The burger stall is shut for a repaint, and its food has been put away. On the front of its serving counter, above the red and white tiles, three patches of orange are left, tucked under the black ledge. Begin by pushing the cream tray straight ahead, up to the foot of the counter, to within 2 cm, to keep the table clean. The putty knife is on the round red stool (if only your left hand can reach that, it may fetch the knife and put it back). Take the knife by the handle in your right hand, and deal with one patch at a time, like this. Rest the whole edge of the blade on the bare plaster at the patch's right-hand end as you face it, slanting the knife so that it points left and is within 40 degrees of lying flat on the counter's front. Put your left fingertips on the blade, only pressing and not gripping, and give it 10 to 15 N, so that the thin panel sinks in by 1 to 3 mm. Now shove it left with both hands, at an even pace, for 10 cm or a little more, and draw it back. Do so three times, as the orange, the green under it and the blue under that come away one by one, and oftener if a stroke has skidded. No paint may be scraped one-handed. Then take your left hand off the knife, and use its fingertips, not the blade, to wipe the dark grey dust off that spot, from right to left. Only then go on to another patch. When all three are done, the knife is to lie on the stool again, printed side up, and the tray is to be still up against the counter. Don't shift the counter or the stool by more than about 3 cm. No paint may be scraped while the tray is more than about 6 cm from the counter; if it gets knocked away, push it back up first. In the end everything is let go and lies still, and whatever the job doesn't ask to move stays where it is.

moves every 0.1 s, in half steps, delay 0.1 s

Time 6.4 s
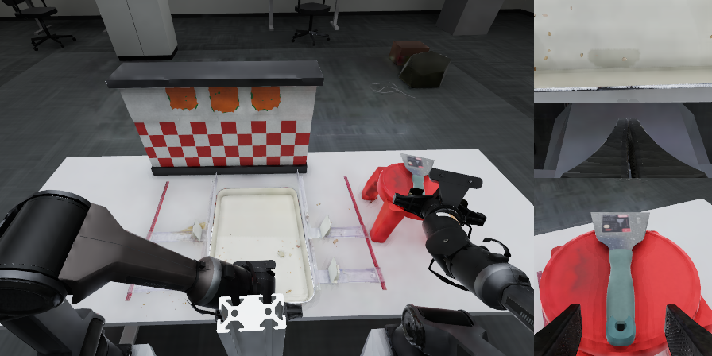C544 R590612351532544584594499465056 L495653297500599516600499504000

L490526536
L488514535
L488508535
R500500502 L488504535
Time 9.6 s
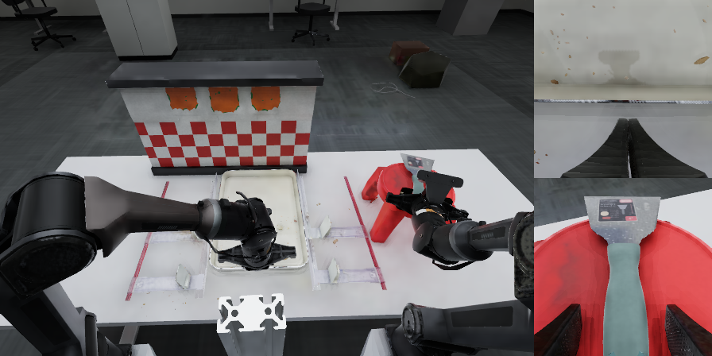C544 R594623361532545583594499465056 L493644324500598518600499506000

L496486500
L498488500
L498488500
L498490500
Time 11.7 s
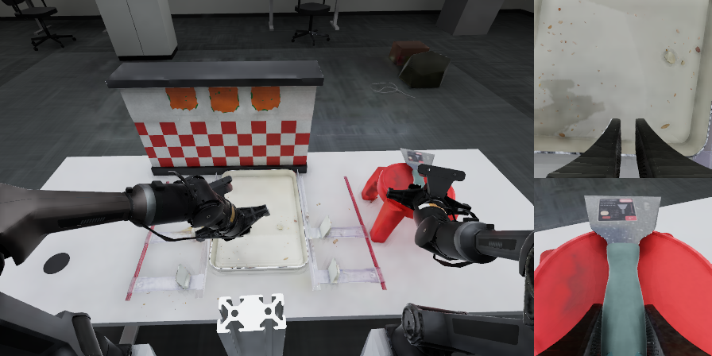C544 R592618362530544584595496468027 L485630340524589538592466520010

R438458529516472467490 L475470551519480473500
R436460529518472465490 L475470551519482473500
R435468527518472463490 L475470551519482473500
R433472523516472461490 L473470549519482473500
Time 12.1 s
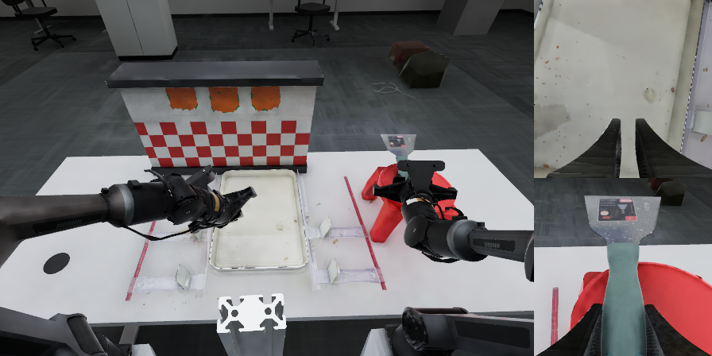C544 R582612367523533591597482482027 L481625348532580550583451526010

R429472520516470461490 L475468549520482471500
R427472520516470461490 L476468547520482471500
R425472520516470461490 L476466547521482473500
R425472518516470461490 L473466549521480473500
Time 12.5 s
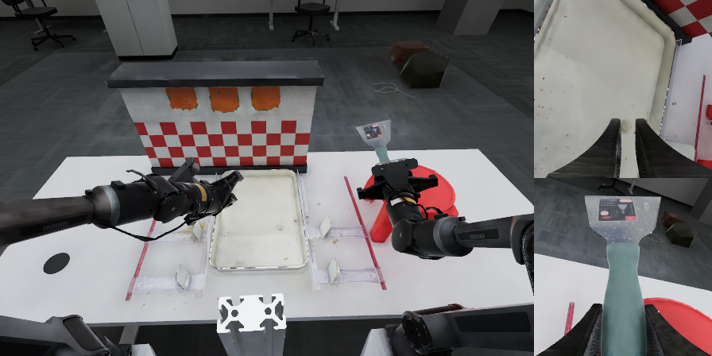C544 R571609370514523596593464495027 L477620356537569562572436528010

R423470520516470461490 L471464549521480473500
R419468522518470461490 L471462549522480471500
R417466526520470461490 L472460547522480471500
R415466526520470461490 L472460547522480471500
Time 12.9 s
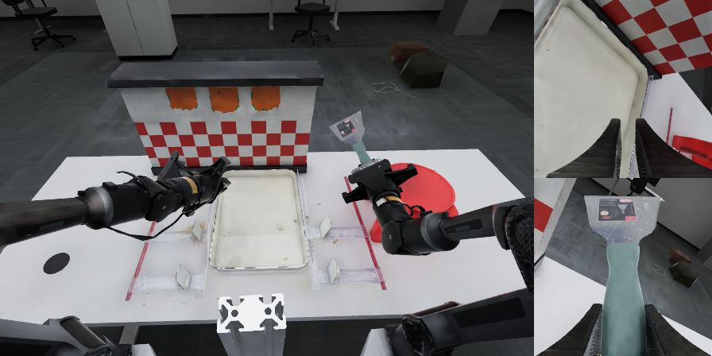C544 R559607373501515599583444507027 L473614364539556573558424528010

R413466526522470463490 L470462546521482473500
R411468523522470463490 L468464546519482473500
R411468523522470463490 L468468546519480473500
R409468523522470465490 L470472546519482475500
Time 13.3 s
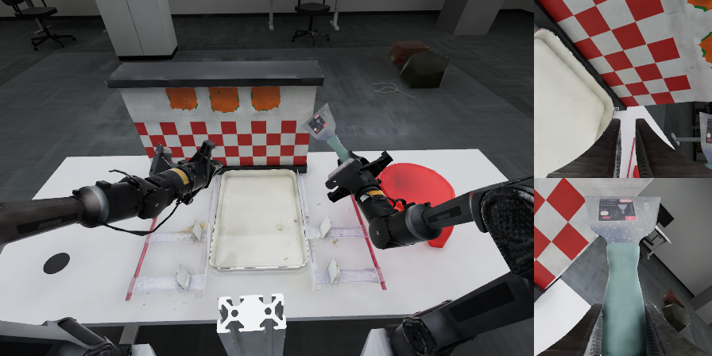C544 R546604376487508599567427515027 L468605371538540583543413523010

R407470525522470465490 L468474546519482475500
R407470523522470465490 L464474546519480473500
R407470523522472465490 L464474546519480473500
R405472523522472463490 L463472548519480473500
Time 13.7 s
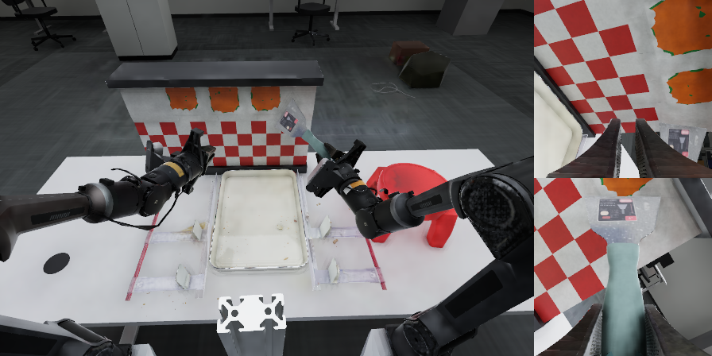C544 R531601380472502596548414516027 L464600378534526590528405516010

R433482517513480475490 L474482535513486481500
R433482515513480475490 L474478535515488481500
R425480516515478473490 L472472541517486479500
R441482513513482479490 L478478533515488483500
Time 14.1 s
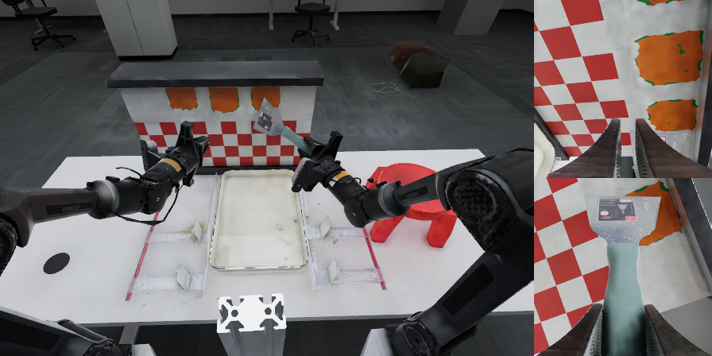C544 R520599383460500592532406513027 L460596384529515594516402511010

R435480513515482477490 L478478535515486481500
R427478516515480473490 L474478539517486479500
R441480513513484479490 L478482533513488483500
R437478513515482477490 L486484533511490487500
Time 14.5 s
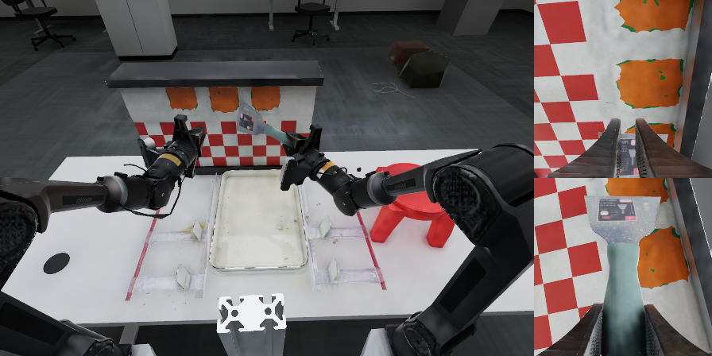C544 R510597386451499587518402509027 L457593389524506597506400505010

R431474514515482475490 L494488534511492491500
R445478513513486479490 L497494528508494492500
R449478517511490485490 L505498526506496496500
R455482524509492488490 L511500527
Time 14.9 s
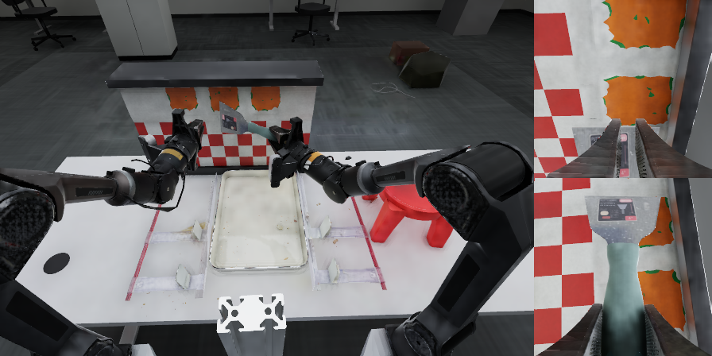C544 R500595388443500582505400503027 L456591393520501598500400501010

R459482524506494492490 L515500525
R467484524504496494490 L515502523
R471486521 L513504521
R475486521 L511506519
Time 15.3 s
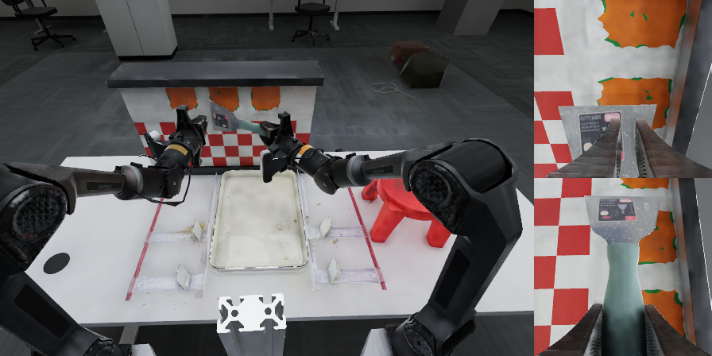C544 R495594392441501581500400501027 L457590397519499598499400499010

R479486517 L509508516
R481486515 L509510514
R483486513 L509510512
R483484513 L509510512
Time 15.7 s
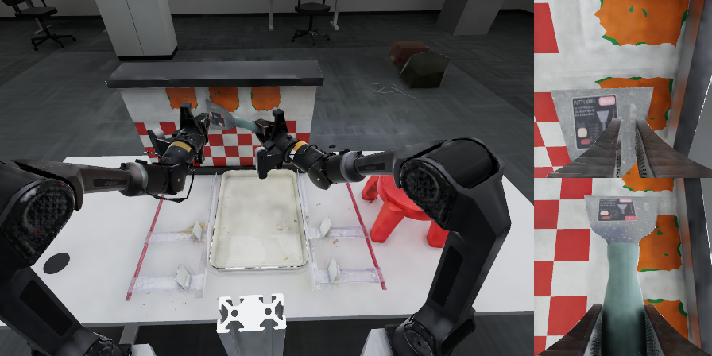C544 R492594395440501580499400501027 L459590399519499598499400499010

R483484513 L509508512
R488484509 L507508510
R492484506 L506510506
R496486504 L504510504
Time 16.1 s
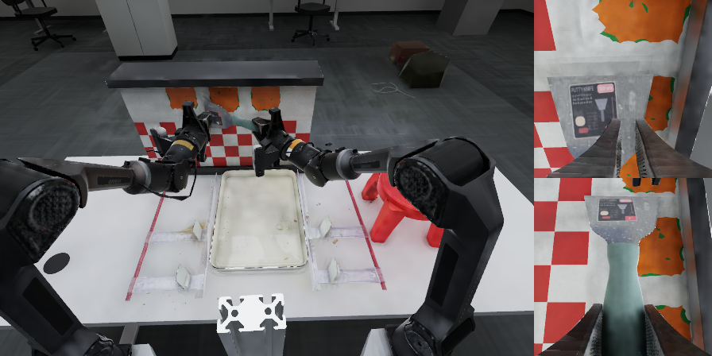C544 R490594396440501580499400501027 L460590400519499598499400499010

R496484502 L502510504
R496484502 L502510504
R496484502 L502510504
R496486502 L502506504
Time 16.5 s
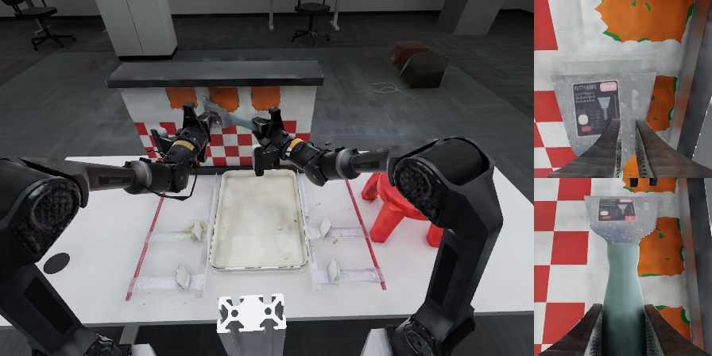C544 R490594397440501580499400500027 L460591400519500598500400500010

R498490500
R498494498
hold
hold
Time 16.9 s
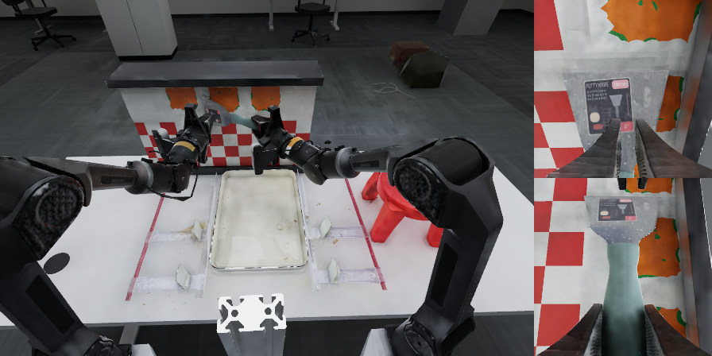C544 R490593397440501580499400500027 L460591401519500598500400500010

hold
hold
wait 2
R497488510 L503500514
R497478520504500500490 L505496528
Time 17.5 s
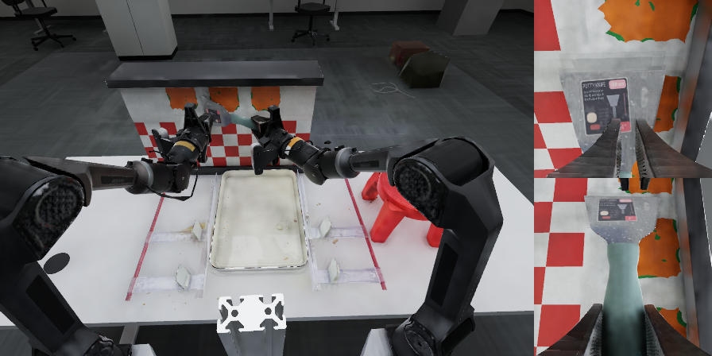C544 R489593397440501580499400500027 L460591401519499598500400499010

R495476522 L506498532
R495482522 L504502530
R501498522 L502506532
R505510522 L502508538
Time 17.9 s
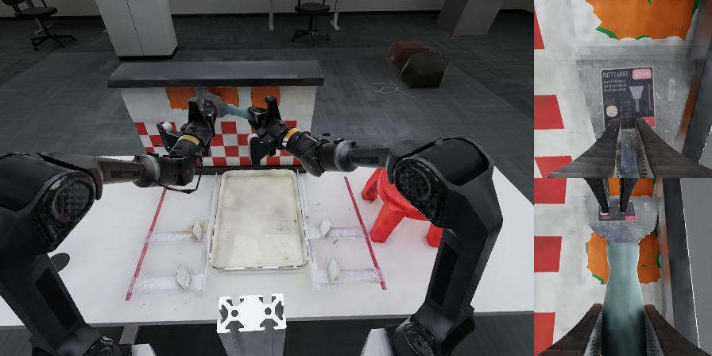C544 R487587399439498579500400497027 L462590406519498598499400498010

R509510518498504498490 L500506538
R511512515 L498506534
R506512508 L498506530
R498510504500500500490 L498506530
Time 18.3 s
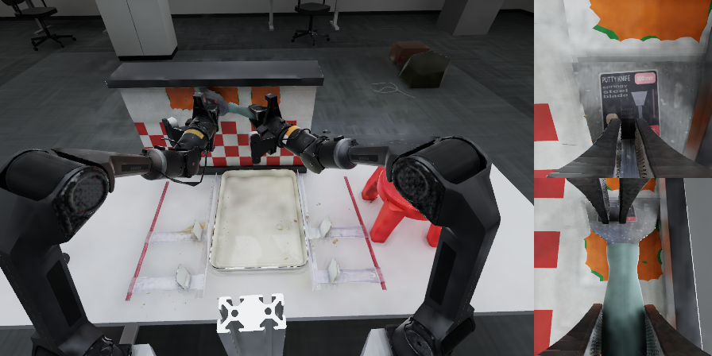C544 R488587401440499580499400498027 L464590412519498598499400498010

R490508499 L497504524
R484508497500496498490 L493502524
R472506493 L485500521
R461504488500494498490 L477500519
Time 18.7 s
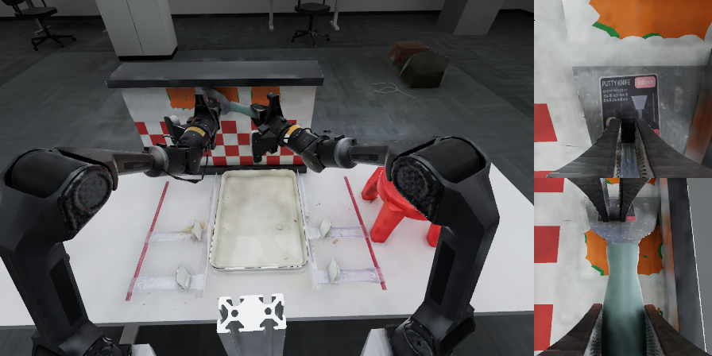C544 R489587402441499581499400498027 L464590413520499598499400499010

R451506487500494500490 L467500516
R441506485500492500490 L457500516
R431508482500492500490 L451502514
R427508478500490500490 L449502511
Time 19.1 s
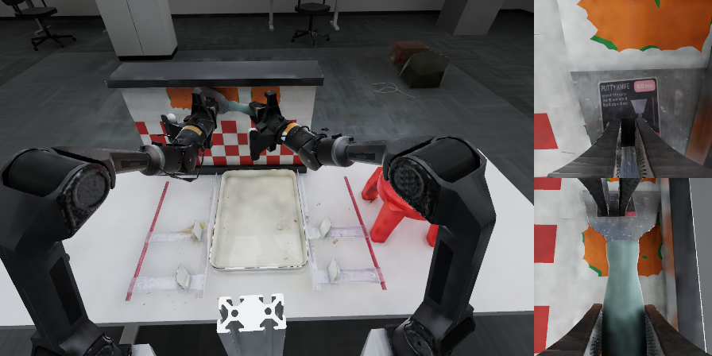C544 R488587404442499582499400498027 L462590414521499598500400499010

R423508476500490500490 L447502509
R421508474500490500490 L445502509
R423508472500490500490 L447502509
R425508472500490500490 L450500507
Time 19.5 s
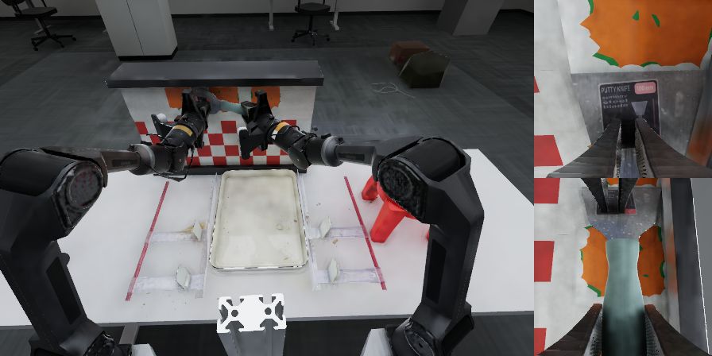C544 R482587404442499582499400498027 L455590414520499598500400499010

R425508472500490500490 L452500508
R425508472500490500490 L452500508
R425508472500490500490 L452500508
R425508472500492500490 L452502508
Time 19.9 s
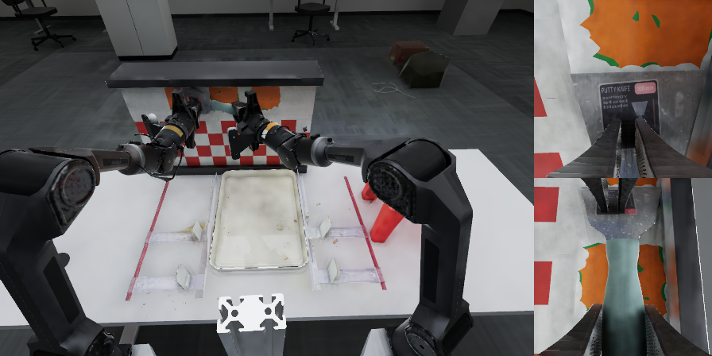C544 R476587404442499582499400498027 L450590414520499598500400499010

R425508470500492500490 L454500508
R427508470500492500490 L454500508
R427510470500490500490 L456500508
R427510470500490498490 L456500506
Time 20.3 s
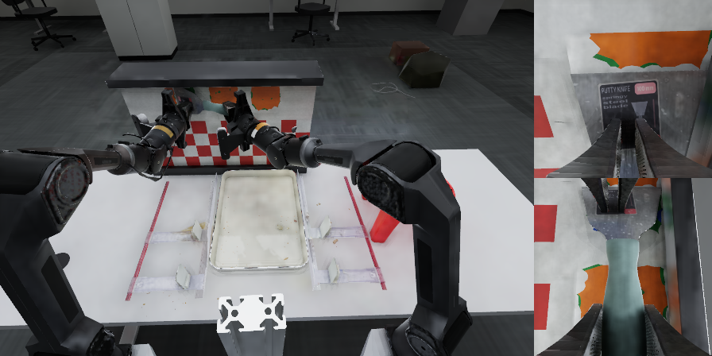C544 R470587404442499582499400498027 L443590414520499598501400499010

R429508470500492498490 L456500506
R429508470500492498490 L458500506
R437510473500492498490 L458502502
R443512475500494498490 L460504498
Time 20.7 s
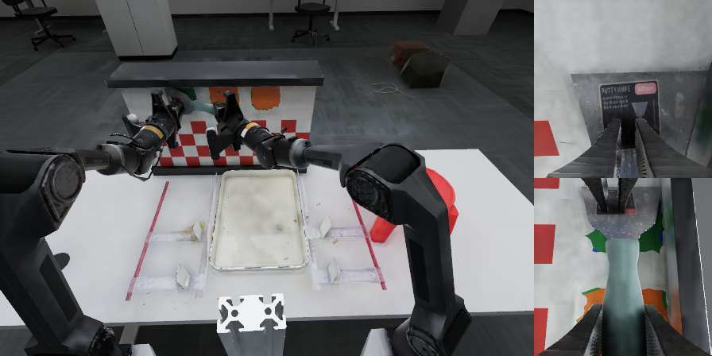C544 R464587404442499581500400498027 L437590414520499598501400499010

R461514476 L475504487
R477516477500496498490 L487506479
R513516479 L525506481
R545516480 L557504485
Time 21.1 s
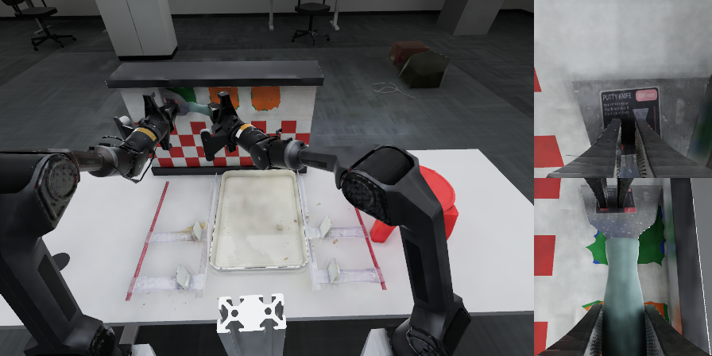C544 R462588403441499581499400498027 L434591413519499598500400499010

R551508485 L561496487
R561504489 L569490490
R567502489 L575492492
R575504492 L580494494
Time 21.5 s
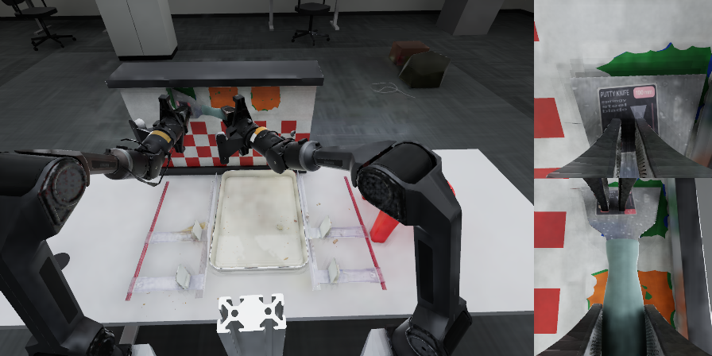C544 R472589402441500581499400499027 L444592412519499598500400499010

R578502494 L582490498
R580500496 L582492502
R562502497 L564500505
R538504498 L538504506
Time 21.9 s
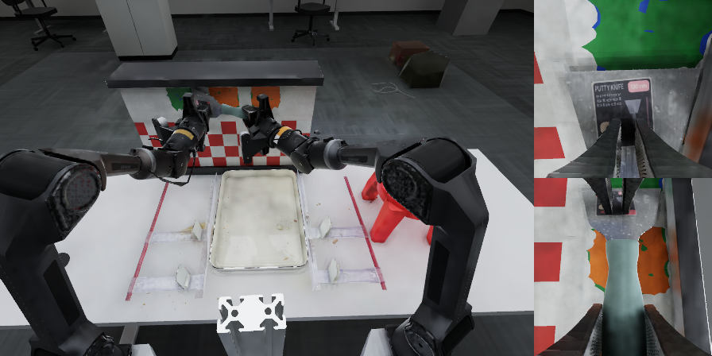C544 R485588402441499581499400499027 L459590412519498598500400498010

R522504503502500498490 L516506507
R506502496502498500490 L507504514
R496502492 L505502522
R489502487502496500490 L501502522
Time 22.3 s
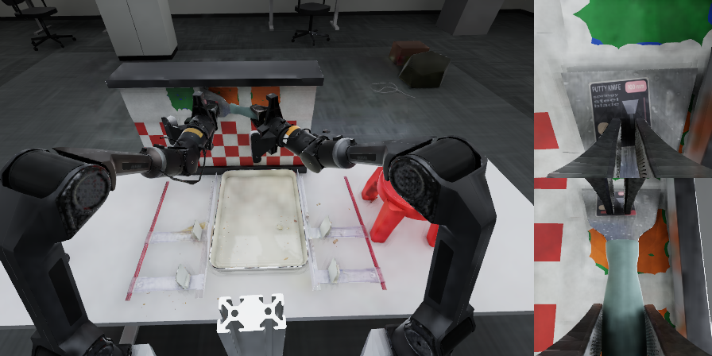C544 R489588403442499581499400498027 L463590413519498598500400498010

R483500485500494500490 L499502518
R469498482500492500490 L491500516
R457498480500492500490 L483500515
R447498479500492500490 L473500515
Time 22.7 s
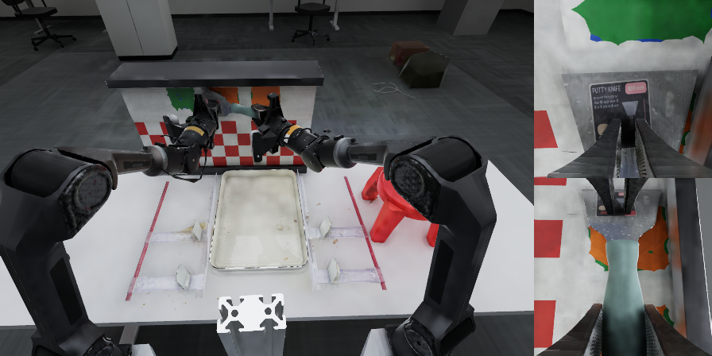C544 R490588403442499581499400498027 L463590414519499598500400499010

R439498479500492502490 L463500512
R431500476500490502490 L455502512
R425502476500490502490 L449502509
R423502474502490502490 L447502509
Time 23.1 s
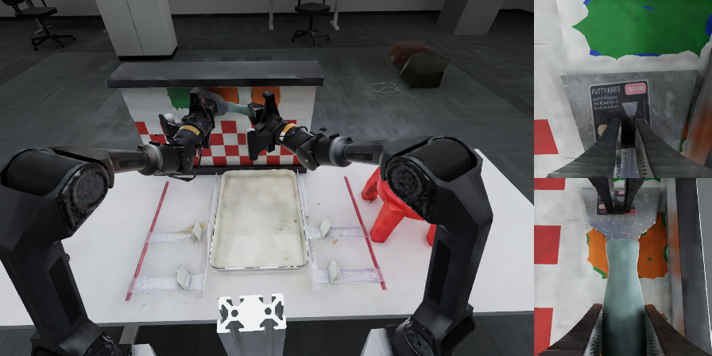C544 R487588404443500582498400499027 L460589414520499598500400499010

R421502472502490502490 L447502509
R423502472502490502490 L450502507
R423502472502490502490 L452502508
R425500472502490502490 L452502508
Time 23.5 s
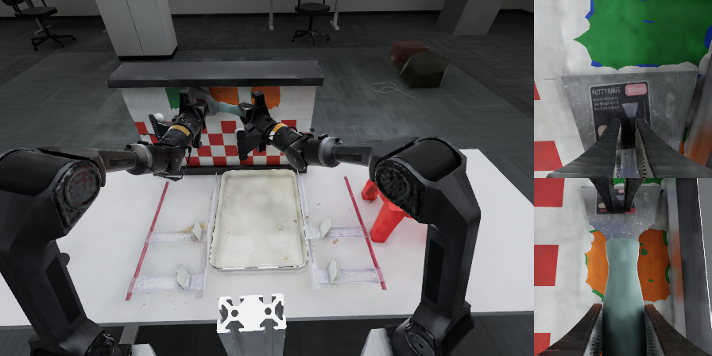C544 R481588404443500582498400499027 L454590414520499598500400499010

R425500472502490502490 L452502508
R425502470502490500490 L452502508
R425500470502490500490 L454502506
R425500470502490500490 L454502506
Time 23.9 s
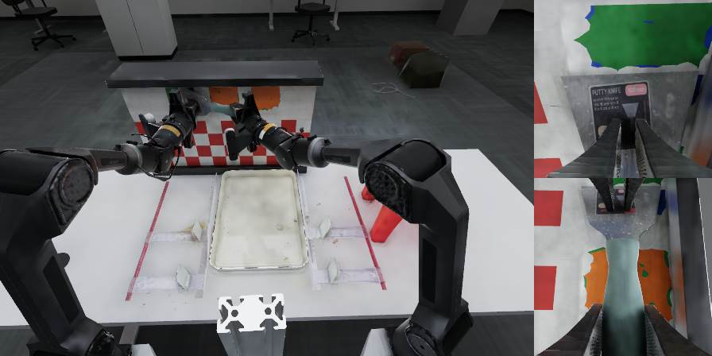C544 R475588404442500582499400499027 L448590414520499598501400499010

R425500470502490500490 L454502506
R427502470502490500490 L456502506
R427502470502492500490 L456502506
R429502470502492500490 L458502506
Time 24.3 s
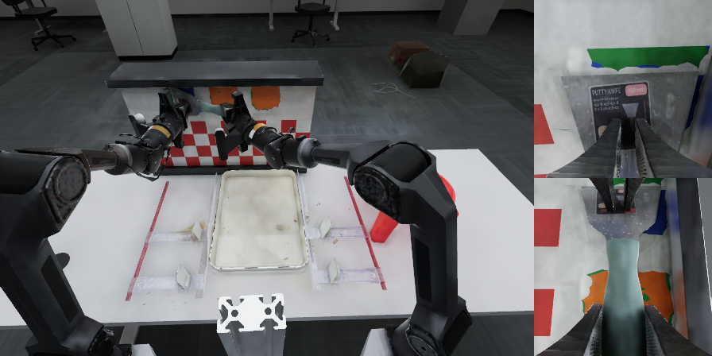C544 R469588405442500581499400499027 L442590414520499598500400499010

R430502468502492500490 L458502506
R437502471502492500490 L460502502
R443504473502494500490 L462504496
R459506474 L475506487
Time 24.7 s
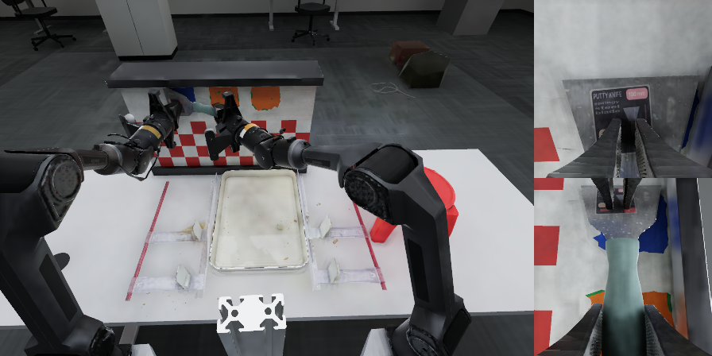C544 R464588404442500582499400499027 L436590414520499598500400499010

R477508477502496498490 L487508477
R511508479 L525506481
R545510480 L557504485
R553504485 L561498487
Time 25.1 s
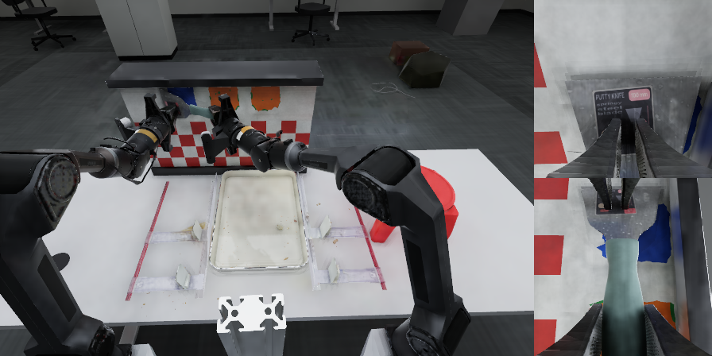C544 R463589402441500581499400499027 L435591413519499598500400499010

R561500489 L569494490
R563500491 L569494492
R565502491 L570496494
R550500493 L554494497
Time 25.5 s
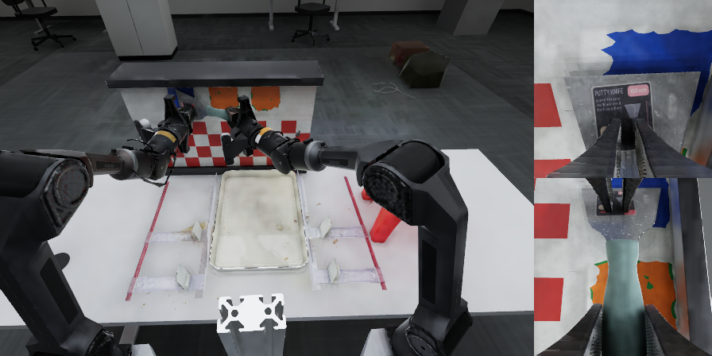C544 R476589402441501581498400499027 L449591411519499598500400499010

R542498494 L542494496
R536500496 L534498496
R532502496 L530500496
R526502495 L526502495
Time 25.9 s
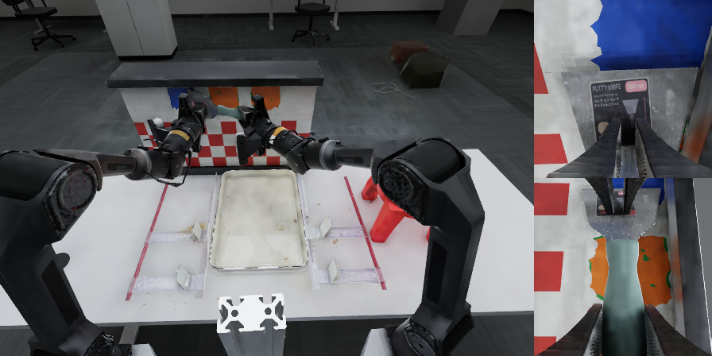C544 R482589401441500581499400499027 L456590411519498598500400498010

R522502497 L520504497
R520502497 L518504497
R520502497 L516506497
R522502499 L516506497
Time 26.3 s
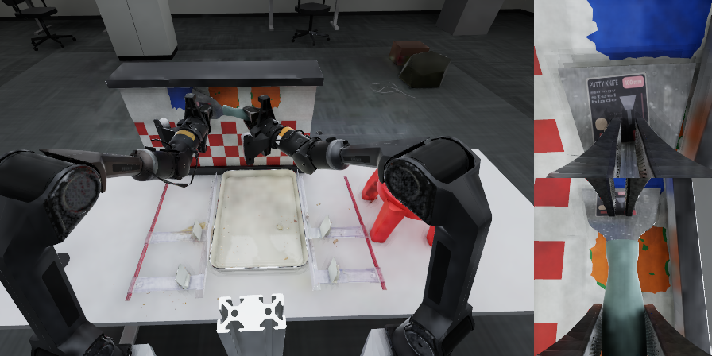C544 R485589401440500580498400499027 L459590410519498598500400498010

R522502499 L516506499
R516502499 L510506499
R512502501 L504504500
R508502500 L500506500
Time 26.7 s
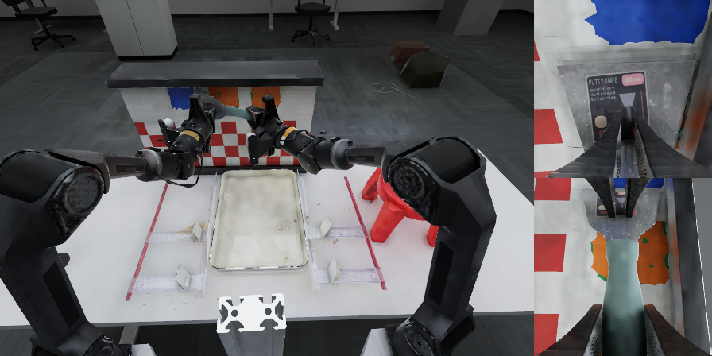C544 R487589401440500580498400498027 L461590410519498598500400498010

R508502500 L500504500
R506502500 L500506500
R508502500 L500506500
R506500500 L500504500
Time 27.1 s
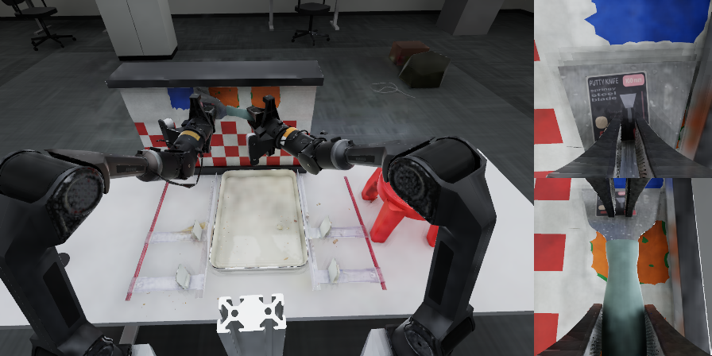C544 R487589401440499580499400498027 L461590410519498598500400498010

R504500500
hold
hold
hold
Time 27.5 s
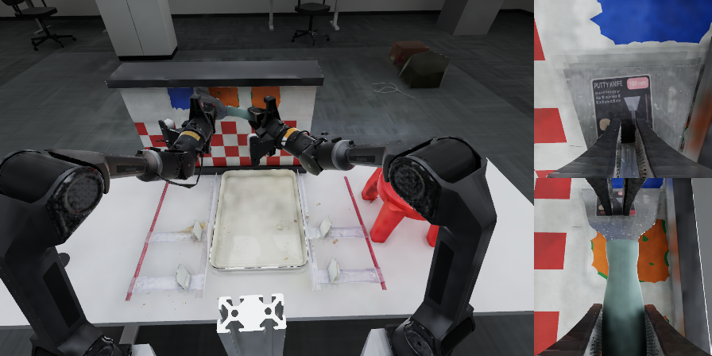C544 R487589401440499580499400498027 L461591410519500598500400500010

hold
R506500504 L503498510
R512500509 L507498522
R506500504 L509500528
R496500498 L509502528
R484498491500496500490 L503500522
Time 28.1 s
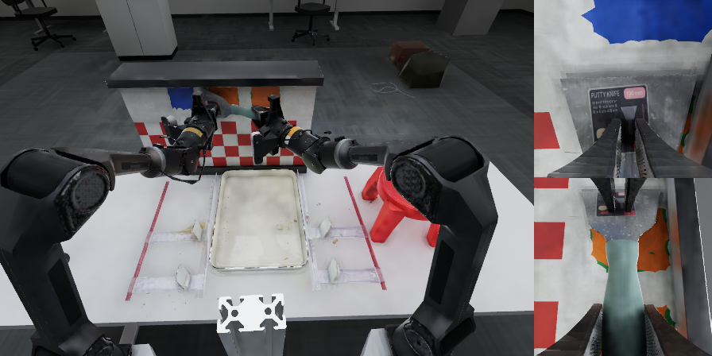C544 R490589403441499581499400498027 L463590413519499598500400499010

R475496487500494500490 L499500516
R463496484502492498490 L491498514
R451494483502492500490 L483498511
R441494483502492500490 L473498511
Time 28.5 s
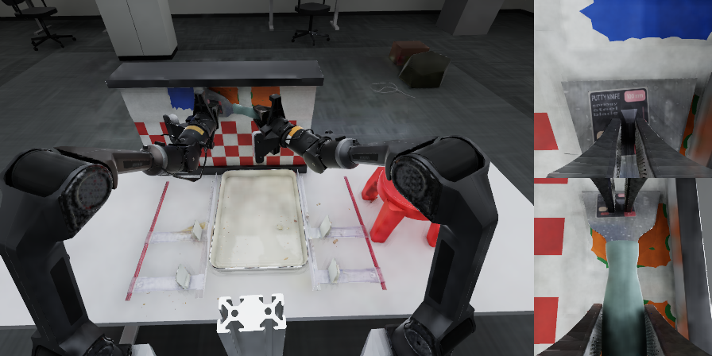C544 R491589403442499581499400499027 L463590414519500598500400500010

R431494480502492500490 L463498510
R425494480502490500490 L456500508
R419496478502490500490 L452500508
R419496478502490500490 L452500506
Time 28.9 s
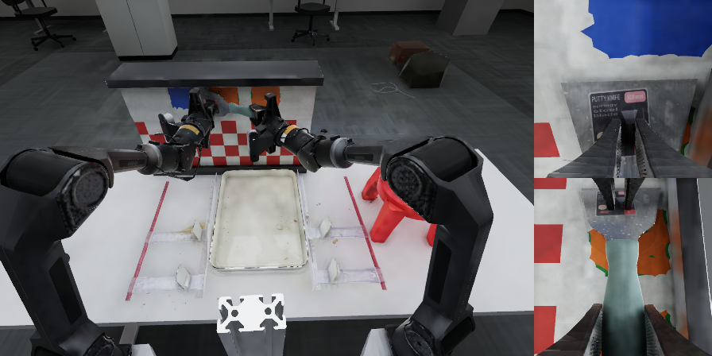C544 R487588404443500582499400499027 L460590415520500598500400500010

R417496476502490500490 L452500506
R419496476502490500490 L454498506
R421496476502490500490 L456498506
R421496474502490500490 L456500506
